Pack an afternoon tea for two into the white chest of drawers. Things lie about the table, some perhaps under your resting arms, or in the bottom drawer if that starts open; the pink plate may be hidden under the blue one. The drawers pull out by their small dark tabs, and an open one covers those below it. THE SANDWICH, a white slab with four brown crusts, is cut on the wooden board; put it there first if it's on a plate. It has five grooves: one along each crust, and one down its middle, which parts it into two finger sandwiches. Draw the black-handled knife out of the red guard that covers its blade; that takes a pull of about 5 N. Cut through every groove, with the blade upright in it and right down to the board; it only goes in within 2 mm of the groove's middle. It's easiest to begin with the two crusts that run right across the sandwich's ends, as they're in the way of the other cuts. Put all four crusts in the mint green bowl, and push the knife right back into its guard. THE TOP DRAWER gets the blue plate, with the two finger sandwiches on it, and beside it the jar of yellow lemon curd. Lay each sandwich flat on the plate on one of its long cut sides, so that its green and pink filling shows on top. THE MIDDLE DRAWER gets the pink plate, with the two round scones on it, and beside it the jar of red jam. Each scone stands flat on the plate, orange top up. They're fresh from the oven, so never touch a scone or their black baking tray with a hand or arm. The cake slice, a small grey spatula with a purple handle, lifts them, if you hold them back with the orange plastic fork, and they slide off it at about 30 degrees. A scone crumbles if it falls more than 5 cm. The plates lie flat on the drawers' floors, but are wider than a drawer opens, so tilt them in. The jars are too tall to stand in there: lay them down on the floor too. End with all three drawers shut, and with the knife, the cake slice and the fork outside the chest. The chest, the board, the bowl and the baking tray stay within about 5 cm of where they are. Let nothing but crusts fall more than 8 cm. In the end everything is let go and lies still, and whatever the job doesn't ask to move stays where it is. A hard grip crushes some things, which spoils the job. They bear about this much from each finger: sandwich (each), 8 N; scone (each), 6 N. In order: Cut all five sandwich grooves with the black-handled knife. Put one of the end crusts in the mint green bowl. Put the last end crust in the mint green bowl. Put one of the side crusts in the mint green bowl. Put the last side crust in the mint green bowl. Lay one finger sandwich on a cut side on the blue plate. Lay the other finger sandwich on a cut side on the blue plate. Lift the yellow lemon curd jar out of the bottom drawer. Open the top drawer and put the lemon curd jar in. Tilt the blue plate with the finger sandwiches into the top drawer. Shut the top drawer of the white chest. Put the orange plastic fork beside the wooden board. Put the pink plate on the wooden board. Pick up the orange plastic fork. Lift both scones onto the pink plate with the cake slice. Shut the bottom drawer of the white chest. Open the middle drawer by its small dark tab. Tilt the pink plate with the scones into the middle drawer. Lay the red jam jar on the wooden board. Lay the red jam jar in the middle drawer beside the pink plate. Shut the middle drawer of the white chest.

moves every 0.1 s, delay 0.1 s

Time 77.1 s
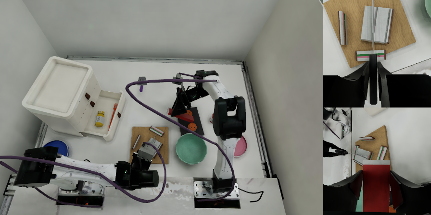C562 R516709355412541477509563577050 L486724299524569568592506462014

L520490507508498490490
L519489507507498490490
L518488507507498490490
L518488507507498491490
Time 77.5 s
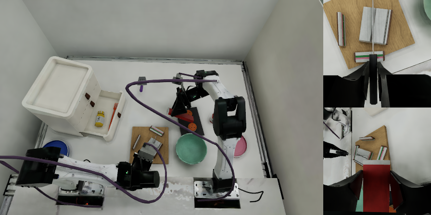C562 R516709355412541477509563577050 L487724299524568569592506462014

L518488507507498491490
L516488507506498491490
L514487507506498492490
L511488507505498493490
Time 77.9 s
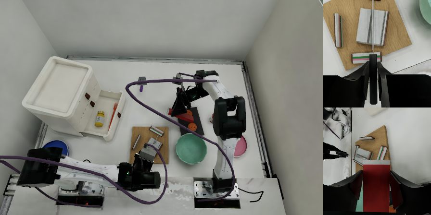C562 R516709355412541477509563577050 L489724299526566570592504462014

L508490506504498495490
L505493504503499497490
L503495502
L501497501
